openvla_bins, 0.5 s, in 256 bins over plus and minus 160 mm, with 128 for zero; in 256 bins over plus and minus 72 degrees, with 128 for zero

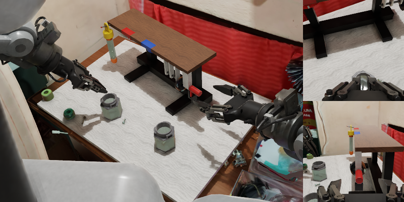R 135 -16 804, -58 -29 76, 76 -51 39, 72. L -134 -32 913, 62 38 69, 39 61 -69, 14. Camera 736, -12 -70 -70

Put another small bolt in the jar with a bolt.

128 128 128 128 128 128 207 158 119 127 132 128 116 40
